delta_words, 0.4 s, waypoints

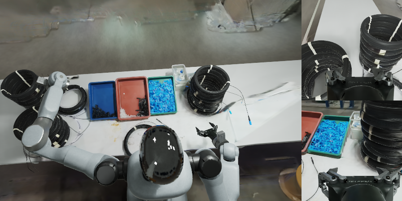R 346 1184 448, -26 57 78, 95 0 32, 102. L -747 1024 580, -71 70 3, 3 0 100, 80. Camera 1371, -1 88 48, 100 2 0

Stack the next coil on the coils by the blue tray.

L left 46 down 4 near 151 cw 9 open 2
